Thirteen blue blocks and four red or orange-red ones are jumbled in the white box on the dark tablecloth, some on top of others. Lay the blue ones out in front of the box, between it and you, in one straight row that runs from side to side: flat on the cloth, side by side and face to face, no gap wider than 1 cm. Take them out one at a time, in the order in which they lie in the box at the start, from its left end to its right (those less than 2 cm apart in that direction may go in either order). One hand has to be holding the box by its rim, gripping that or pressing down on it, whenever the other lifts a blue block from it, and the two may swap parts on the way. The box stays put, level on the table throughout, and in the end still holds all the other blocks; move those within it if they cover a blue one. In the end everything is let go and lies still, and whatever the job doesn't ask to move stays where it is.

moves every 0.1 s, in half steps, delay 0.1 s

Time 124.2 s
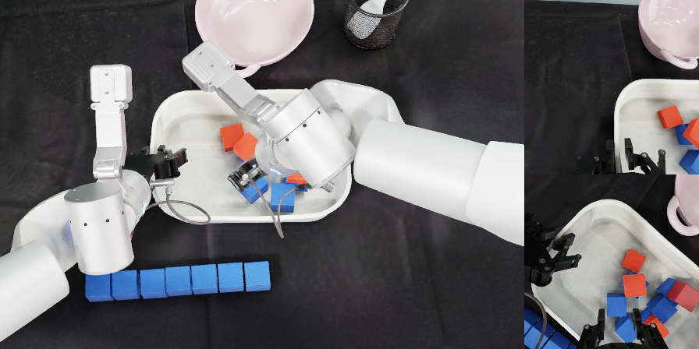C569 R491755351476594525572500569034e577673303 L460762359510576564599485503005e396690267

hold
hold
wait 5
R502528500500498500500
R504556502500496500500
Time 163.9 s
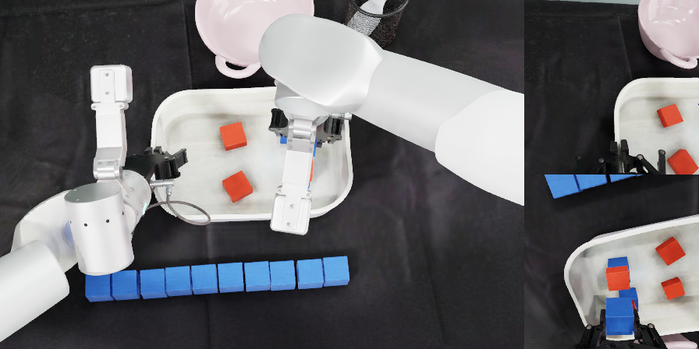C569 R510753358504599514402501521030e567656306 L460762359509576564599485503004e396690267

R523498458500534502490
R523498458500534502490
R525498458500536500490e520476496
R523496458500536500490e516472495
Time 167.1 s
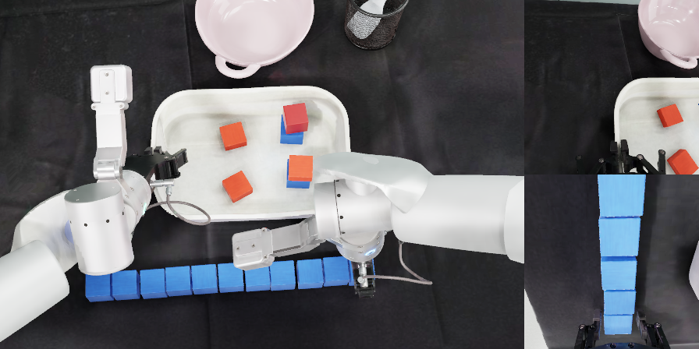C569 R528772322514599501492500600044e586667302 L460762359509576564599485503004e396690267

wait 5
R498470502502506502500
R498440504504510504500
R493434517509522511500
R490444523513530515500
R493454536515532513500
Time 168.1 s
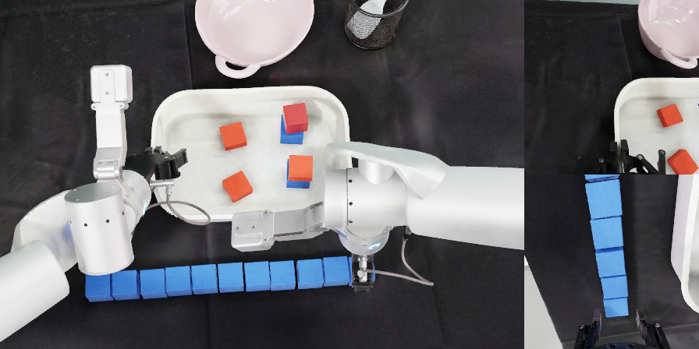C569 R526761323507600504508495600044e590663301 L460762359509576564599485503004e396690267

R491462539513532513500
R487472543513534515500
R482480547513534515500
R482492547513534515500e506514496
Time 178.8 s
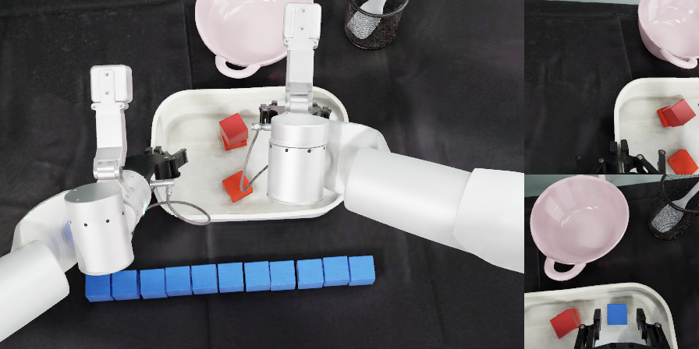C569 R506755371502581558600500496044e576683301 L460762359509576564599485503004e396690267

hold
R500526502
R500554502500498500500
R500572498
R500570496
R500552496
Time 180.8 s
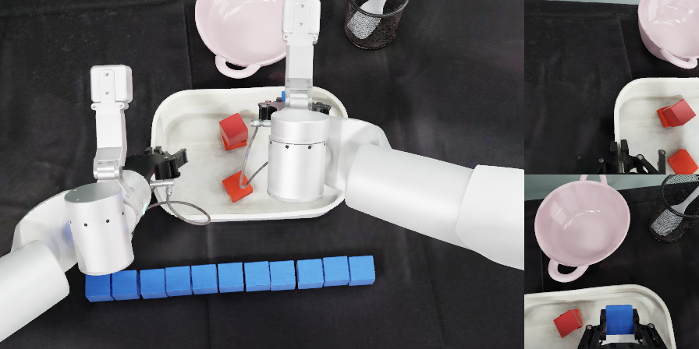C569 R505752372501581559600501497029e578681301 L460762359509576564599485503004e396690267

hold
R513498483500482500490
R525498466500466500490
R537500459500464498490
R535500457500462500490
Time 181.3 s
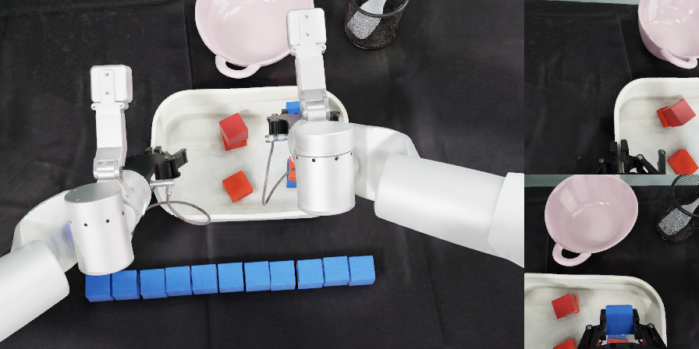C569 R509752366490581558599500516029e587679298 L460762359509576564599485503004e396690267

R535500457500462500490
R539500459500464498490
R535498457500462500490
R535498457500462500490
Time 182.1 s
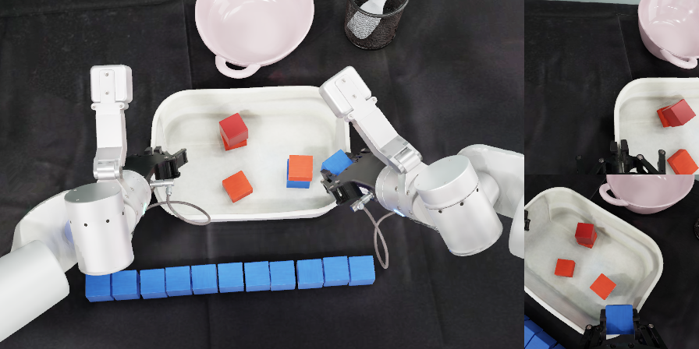C569 R521752347460581543573500568030e612669284 L460762359509576564599485503004e396690267

R535498459500464500490
R537500459500464500490
R535500459500464500490
R535498459500464500490
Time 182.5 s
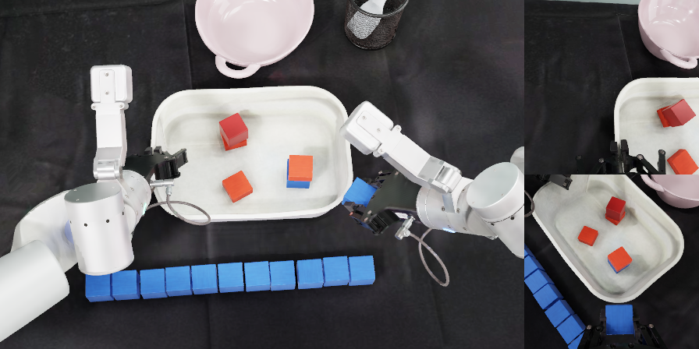C569 R527752338449581530551500586030e619665277 L460762359509576564599485503004e396690267

R533500460500464500490
R533504460500464500490
R533516462500464500490e512504481
R531524464500464500490e507508487
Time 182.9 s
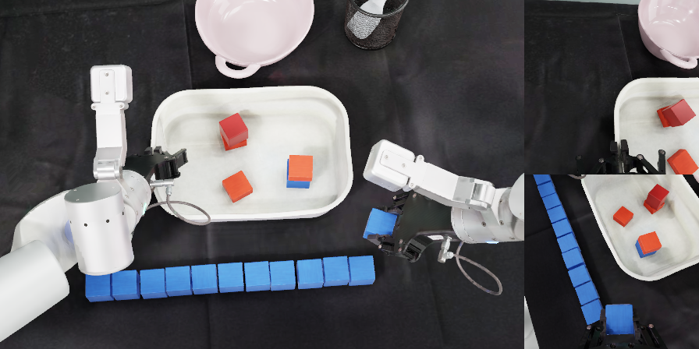C569 R533753329443581515525500597030e622663273 L460762359509576564599485503004e396690267

R522536470500464500490
R518544475500464498490
R509548483498472498490
R503544490498480500490
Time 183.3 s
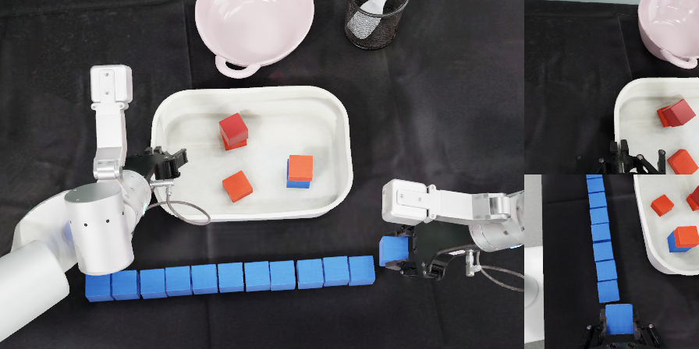C569 R537761324441581501500499600030e621665274 L460762359509576564599485503004e396690267

R501536492498484500490
R500528494498488498490
R498524498
R498520498
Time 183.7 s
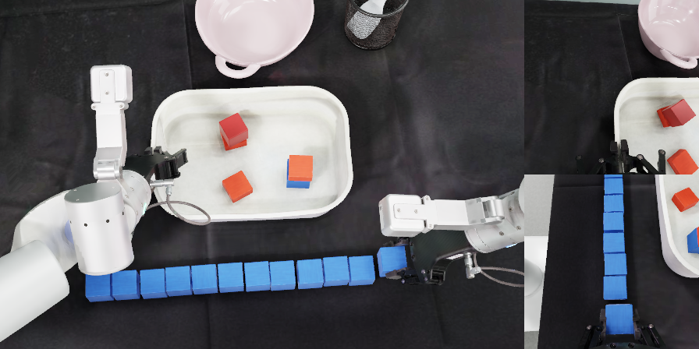C569 R536767323442581495492500600030e618667277 L460762359509576564599485503004e396690267

R500518498
R498516498
R498516500
R498518498
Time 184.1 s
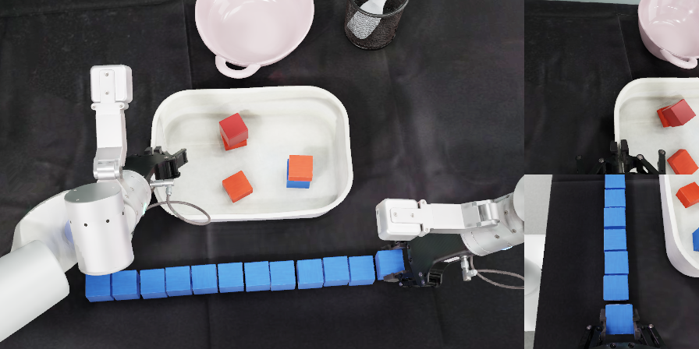C569 R536770322442581495492500600030e617668279 L460762359509576564599485503004e396690267

R500512500
R500506498500500500514
R498502500500500500511
R498500498500500500509
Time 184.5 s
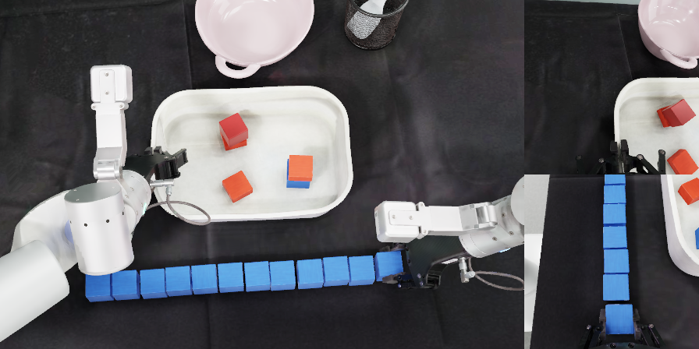C569 R536771323442581495492500600038e617669279 L460762359509576564599485503004e396690267

hold
hold
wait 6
R498464504500500496500
R495426508501502492500
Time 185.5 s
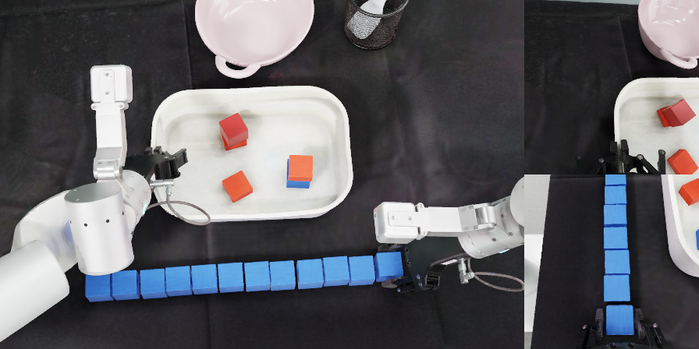C569 R537770322443582495492501600039e616667280 L460762359509576564599485503004e396690267

R471410536503504484500
R451418556504506476500
R437446561504502478500
R439476557503502482500
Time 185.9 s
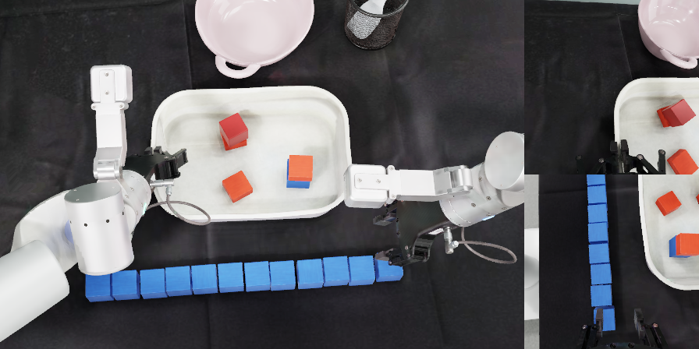C569 R529755331456590498497501600039e612662285 L460762359509576564599485503004e396690267

R445494556501504482500
R463494535501502490500
R463496535501500490500
R460500547499504484500
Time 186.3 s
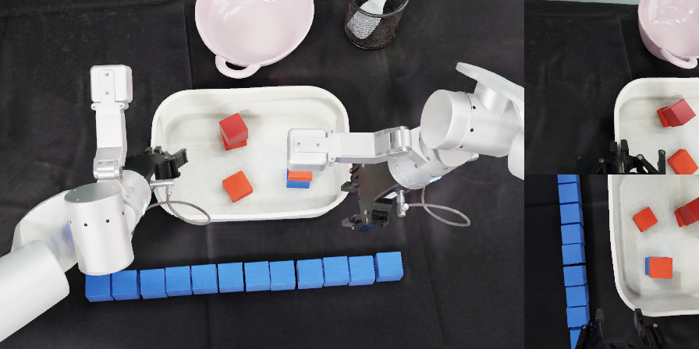C569 R522755339466594499500501600039e600660295 L460762359509576564599485503004e396690267

R450496548501502484500e422508542
R461496535501502490500e444508528
R468500526499502492500
R474500524499502492500
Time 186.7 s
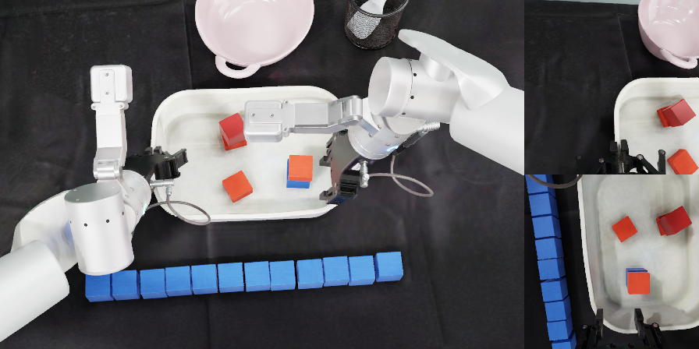C569 R515755347475597500503501600039e589661301 L460762359509576564599485503004e396690267

R476500524501502492500
R482500521500502494500
R485500515500500494500
R487498513
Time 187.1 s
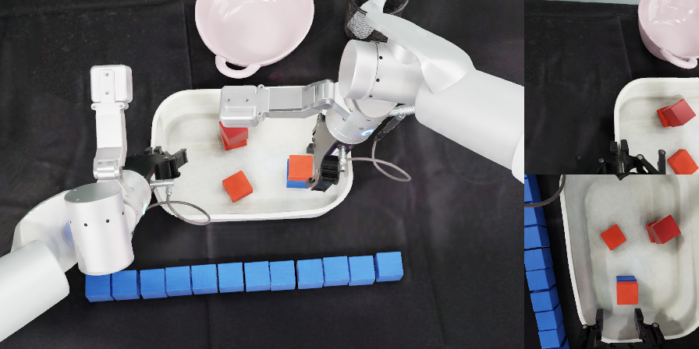C569 R511755351479598500504501600039e581661304 L460762359509576564599485503004e396690267

R487498511500500496500
R489498511
R489500511500500496500
R491500509
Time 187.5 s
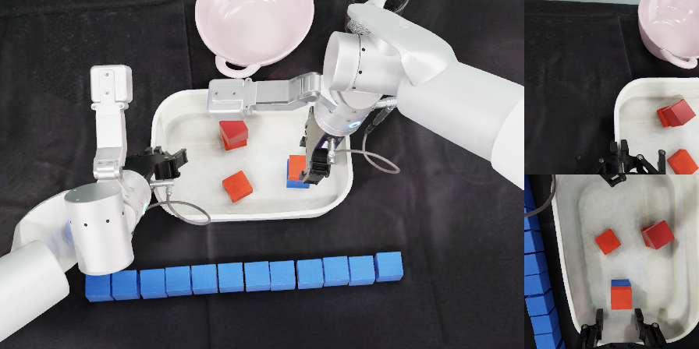C569 R509755354482598501504500600039e577661305 L460762359509576564599485503004e396690267

R494500506
hold
hold
hold
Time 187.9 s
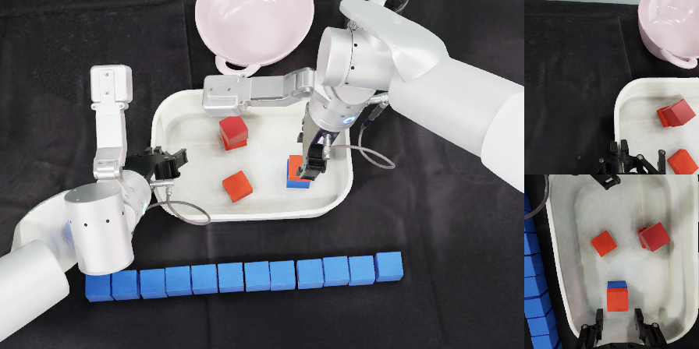C569 R508755354482598501504500600039e575662305 L460762359509576564599485503004e396690267

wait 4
R498520500
R496540500
R498548498
R500544498
R500534498
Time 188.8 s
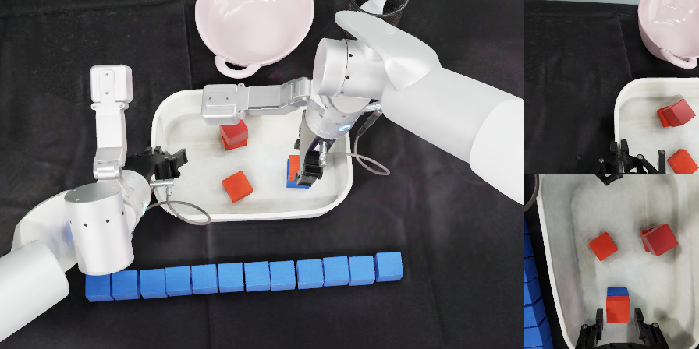C569 R508762355482598501504500600039e573665305 L460762359509576564599485503004e396690267

R500526498
R500512500500500498461
R500504500500500498461
R500500500500500500472
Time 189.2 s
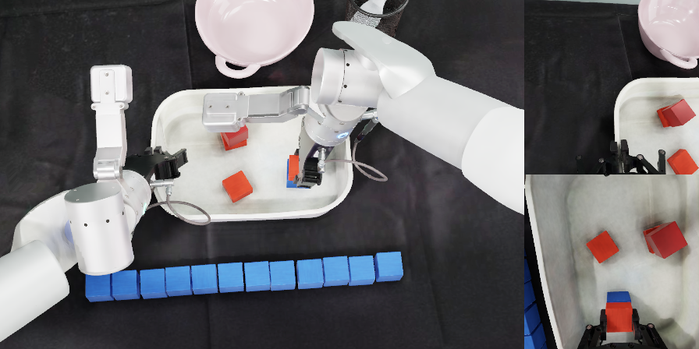C569 R508766354483599501504500600029e572667305 L460762359509576564599485503004e396690267

R502500500500500500472
R502500500500500500472
R502484500
R502470500
R502448502
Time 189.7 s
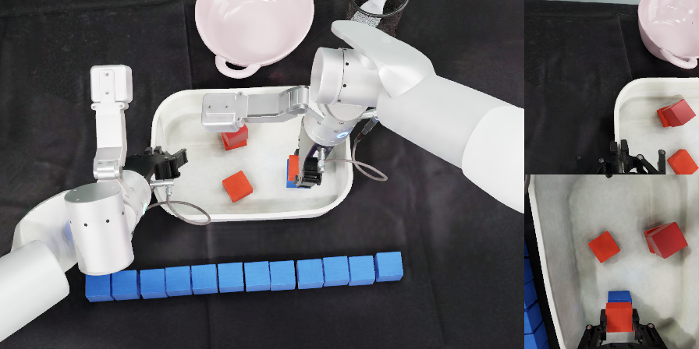C569 R508763354483599500503500600029e573665305 L460762359509576564599485503004e396690267

R500434502
R498456504
R498484504
hold
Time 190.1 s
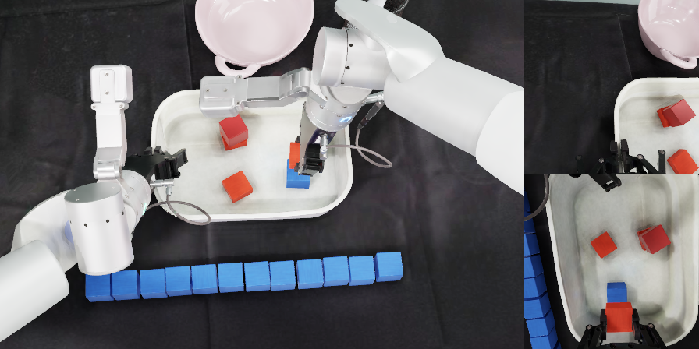C569 R508755354483599501503500600029e573661306 L460762359509576564599485503004e396690267

hold
R475506512500516500490
R448514526500532500490
R455512515500522502490
R463528509500522502490
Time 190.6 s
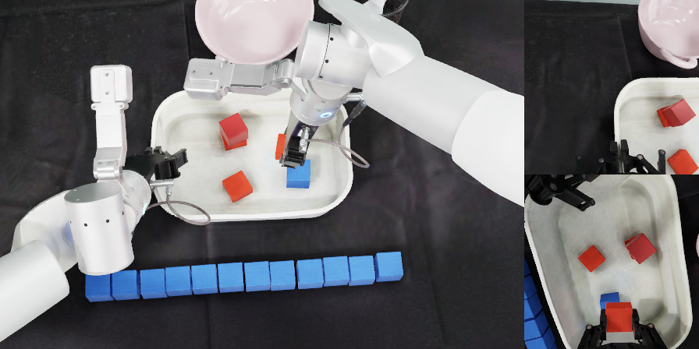C569 R501757357483598503517500599029e568665306 L460762359509576564599485503004e396690267

R469540518500530500490
R469538506498522500490
R480534502498514500490
R488534503500510502490
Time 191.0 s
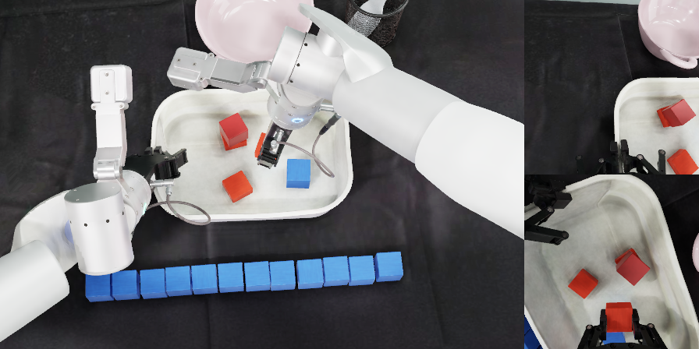C569 R497763361484599506533500594029e561672305 L460762359509576564599485503004e396690267

R492534499500508502490
R494528500
R492522499498504500490
R494512500
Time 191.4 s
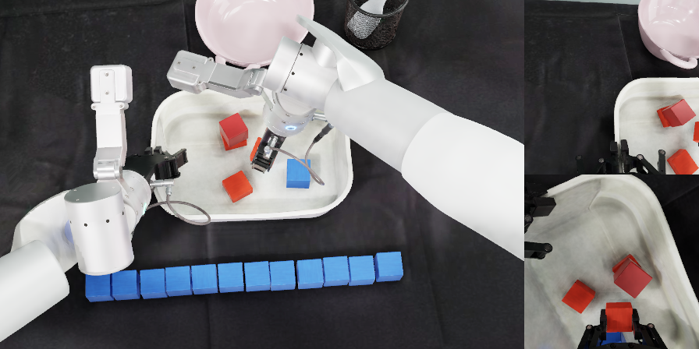C569 R496769361484598507537500593029e559675305 L460762359509576564599485503004e396690267

R496512498
R500514500
R500518498
R498516498
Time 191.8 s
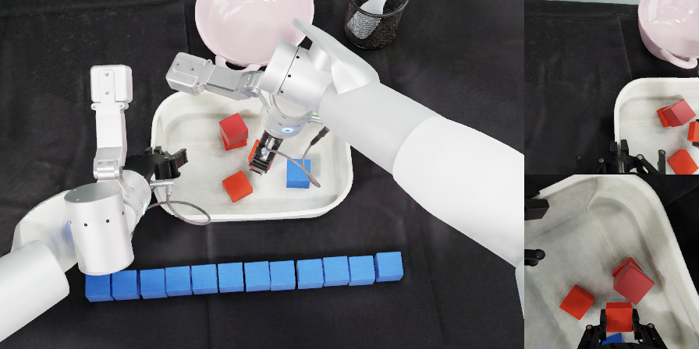C569 R495771361484598506538500593029e557677304 L460762359509576564599485503004e396690267

R498512498
R498506500500500500514
R500504500500500500508
R500502500500500500506
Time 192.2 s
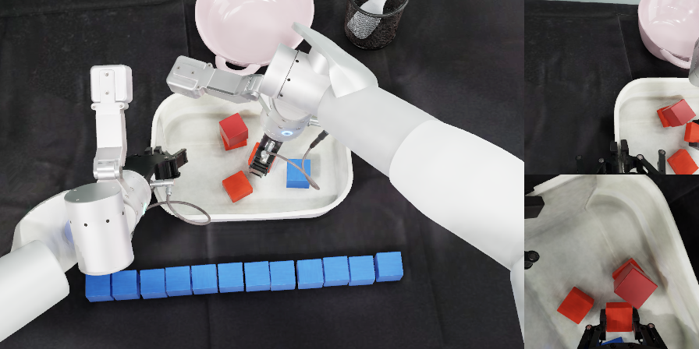C569 R495773361484598506538500593037e556677304 L460762359509576564599485503004e396690267

hold
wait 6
R500472498502496502500
R504444496502494502500
R514430499503484508508
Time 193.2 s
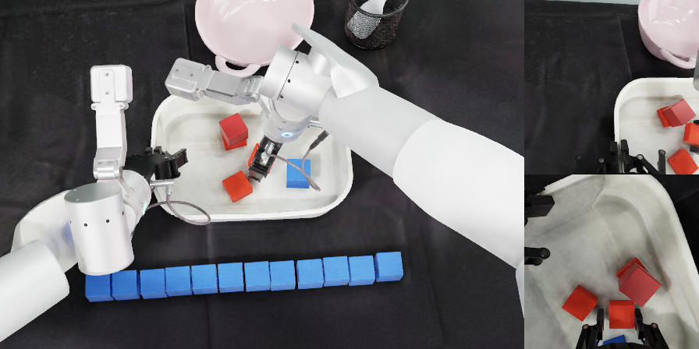C569 R495768360483598506535500594037e560675304 L460762359509576564599485503004e396690267

R518434495503474514508
R537446491503470514506
R543454487505470512500
R541472489503480508500
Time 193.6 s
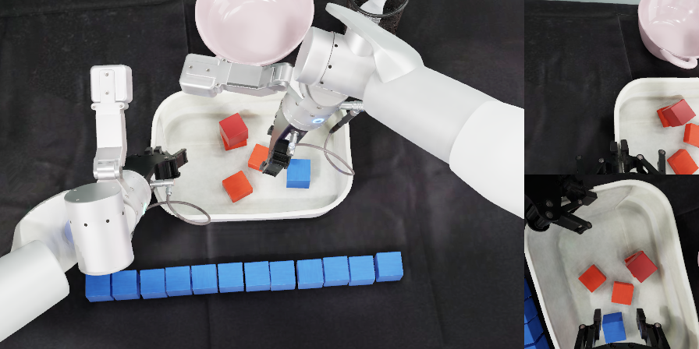C569 R500757357472596503515501599044e572668305 L460762359509576564599485503004e396690267

R529486490502488506500
R521494494502492504500
R516496495502492504500
R514496495500492504500
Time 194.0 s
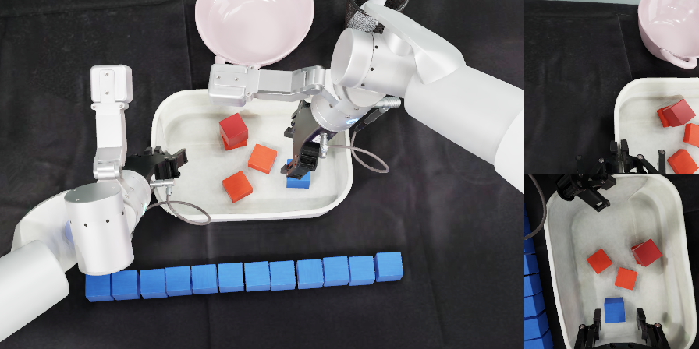C569 R504756356468595502507500600044e580665304 L460762359509576564599485503004e396690267

R517496493500494502500
R516494495502494502500
R510496497
R506496500
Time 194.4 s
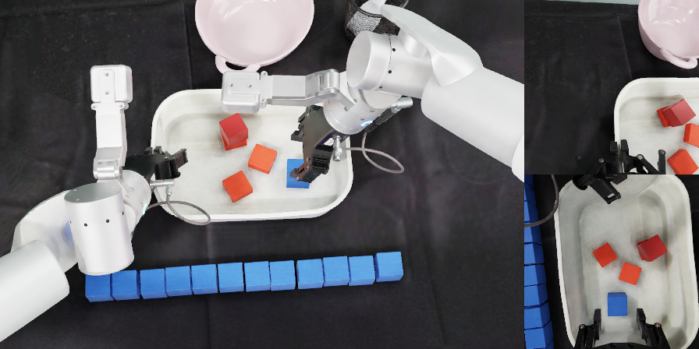C569 R507755354466594501502500600044e582665303 L460762359509576564599485503004e396690267

hold
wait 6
R500528500
R500556500
R500574496
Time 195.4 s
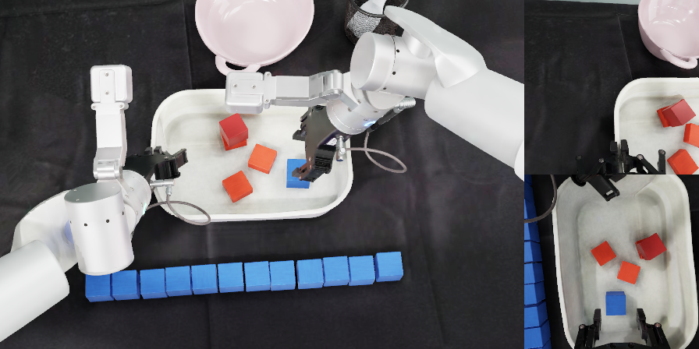C569 R507759355466594501502500600044e582667303 L460762359509576564599485503004e396690267

R498572496
R498554496
R498538498
R498518500500498500460
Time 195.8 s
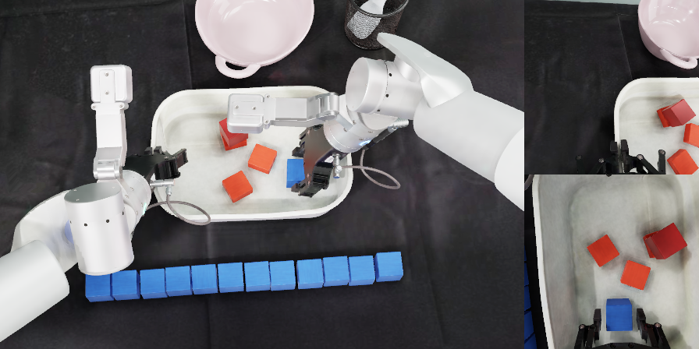C569 R507770355466594501502500600044e579672303 L460762359509576564599485503004e396690267

R500508500500498500460
R500502500500500500468
R498502500500500500471
R498502498500500500471
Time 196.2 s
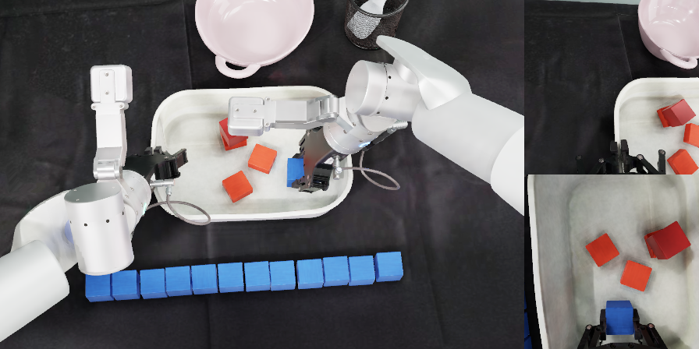C569 R507771355466594501501500600030e579672303 L460762359509576564599485503004e396690267

R498502498500500500471
R498474500
R500446500
R500410504
R498392504
R498428506
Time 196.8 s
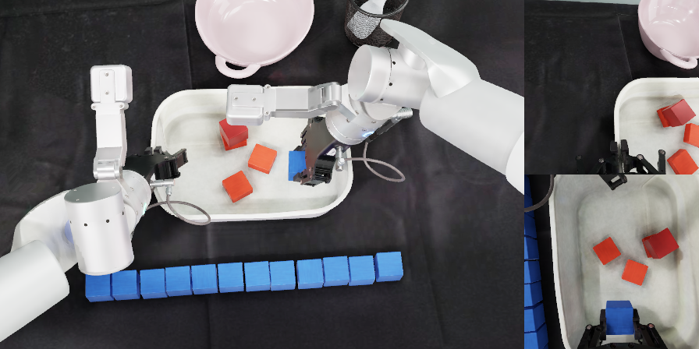C569 R508756354467594500501501600030e582667303 L460762359509576564599485503004e396690267

R498474506e508498497
Re504510498
R496502498
hold
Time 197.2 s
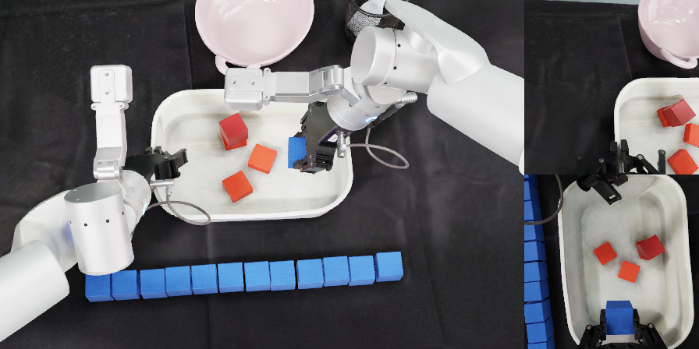C569 R507753355466594501501500600030e585664302 L460762359509576564599485503004e396690267

hold
R524500480
R547500462500498500490
R555500462
R553500462500498500490
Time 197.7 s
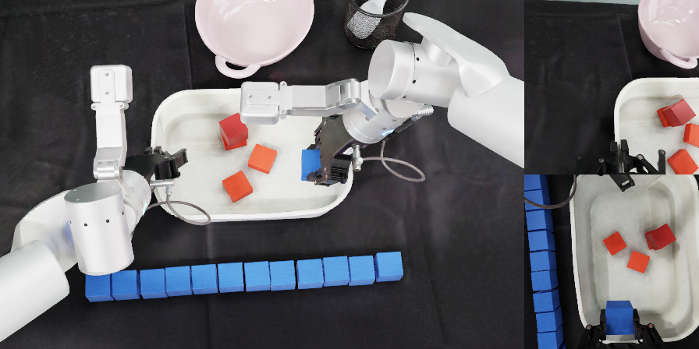C569 R514753349466594500500500600030e592663299 L460762359509576564599485503004e396690267

R555498458
R555498460500496500490
R555500460
R556500456500496500490
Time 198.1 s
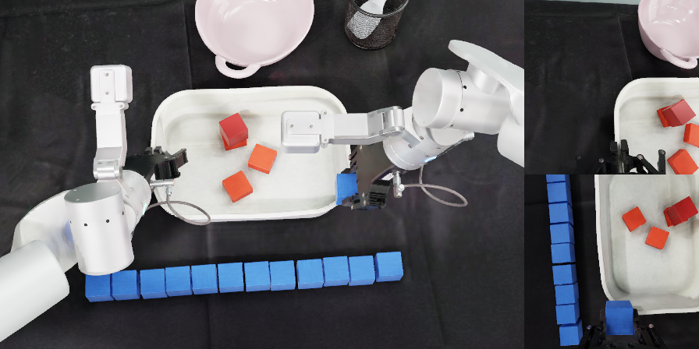C569 R525753340466594499498500600030e603662293 L460762359509576564599485503004e396690267

R553500458
R553498458
R556500456500498500490
R553500458500496500490
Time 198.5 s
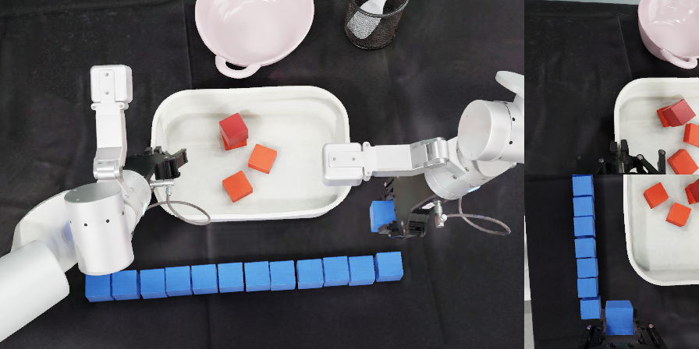C569 R536753332466594499496500600030e613661284 L460762359509576564599485503004e396690267

R547518462
R545536463500496502490e531516460
R539540465e525518468
R518544477
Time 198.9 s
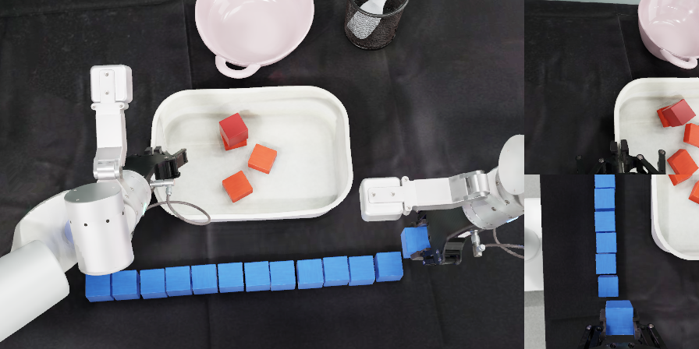C569 R545758324466594498493500600030e619662278 L460762359509576564599485503004e396690267

R503544490
R498542494
R498534496
R498526498500498498490
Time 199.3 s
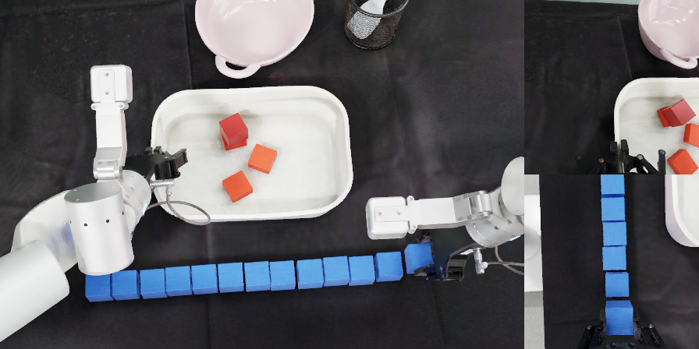C569 R546766323466594498493500600030e619664277 L460762359509576564599485503004e396690267

R500516498
R498514500
R498516500
R498518500
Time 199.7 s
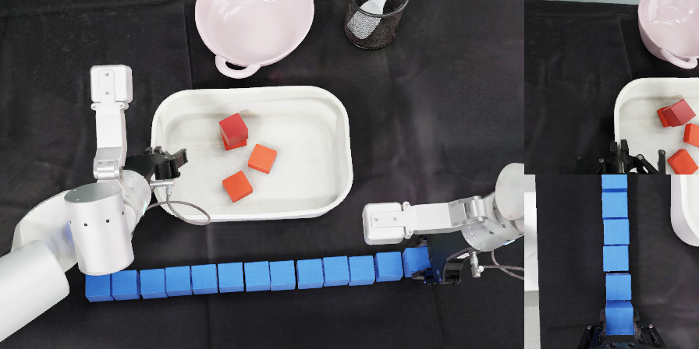C569 R545769323466594498492500600030e618666278 L460762359509576564599485503004e396690267

R498516500
R498516500
R498512498
R498506498500500500516
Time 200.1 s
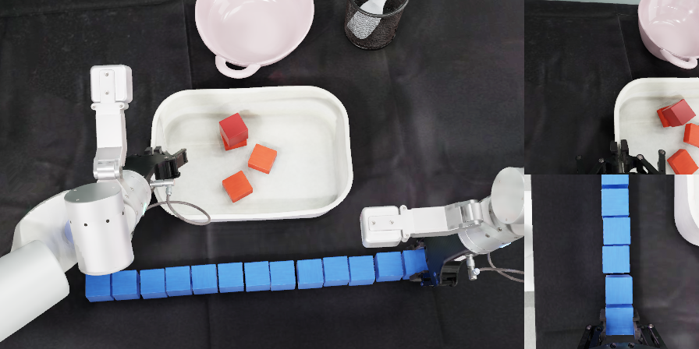C569 R545771323466594498492500600030e617667279 L460762359509576564599485503004e396690267

R500502500500500500516
R500502500500500500514
hold
hold
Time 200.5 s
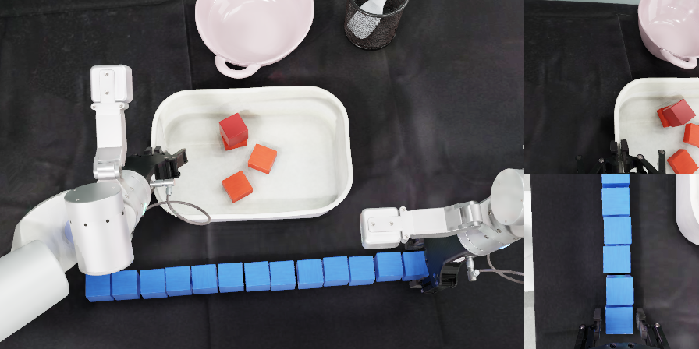C569 R545771323466594498492500600044e617666279 L460762359509576564599485503004e396690267

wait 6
R500470500 L500500500500500500519
R500440500 L500500500500500500519
R500442506 L500500500500500500515
R517430507 L492468499
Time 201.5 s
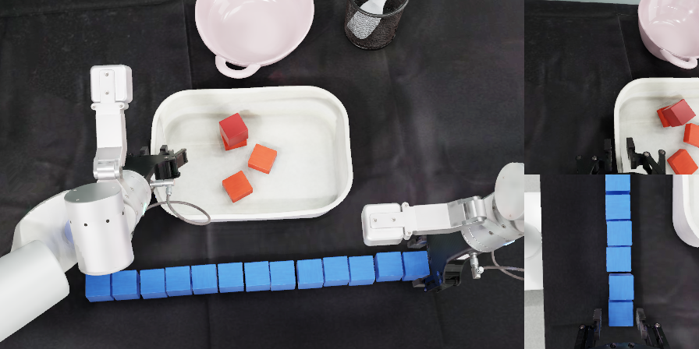C569 R545764323466594497492500600044e620663276 L460762359509576564599485503022e395689266

R536408505 L486436499
R557400515 L456420501
R571408516 L430424497
R545448512 L430448499
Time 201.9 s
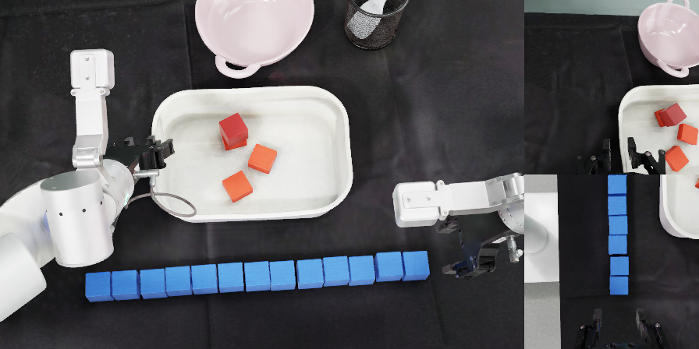C569 R556747323467594496492501600044e624659270 L452749358510576564599485503022e390684263

R513480507 L454470500
L472486496
L476488496
L480490498
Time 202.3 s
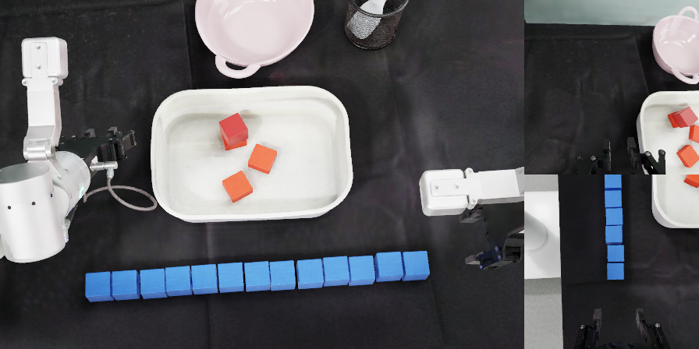C569 R557744324466594498493500600044e626657266 L445744358509576564599486503022e385680258

L484490499
L488492499
L488492497
L488492497
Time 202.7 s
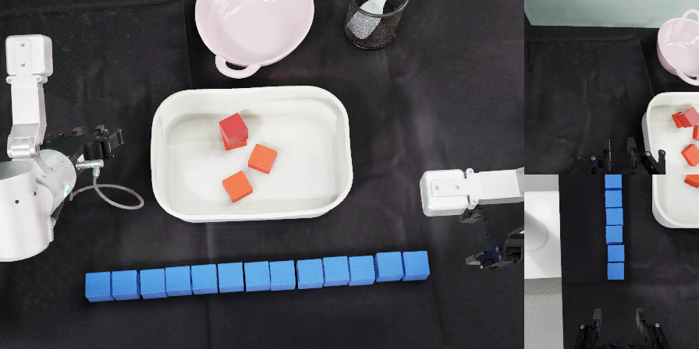C569 R558744324466594498492500600044e626657266 L442743357509576564599486503022e384678257

L488494499
L494496500
hold
hold
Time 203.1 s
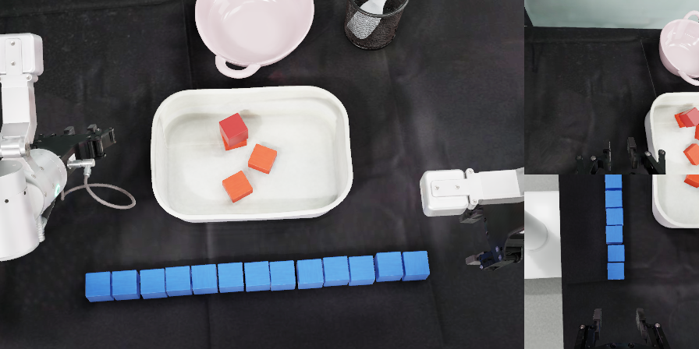C569 R558744324466594498492500600044e626657266 L440742357509576565599486503022e383678256

hold
hold
hold
hold
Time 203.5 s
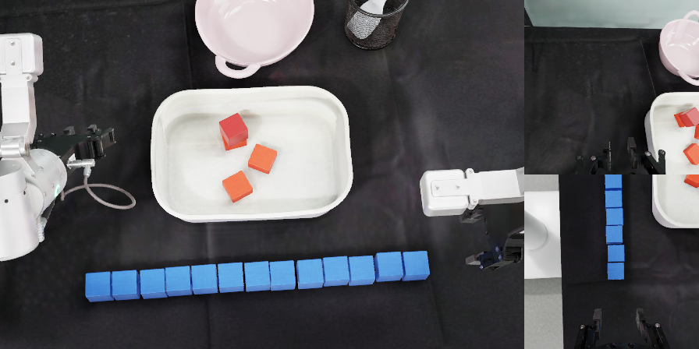C569 R558744324466594498492500600044e626657266 L440742357509576564599486503022e383678256

hold
hold
hold
hold
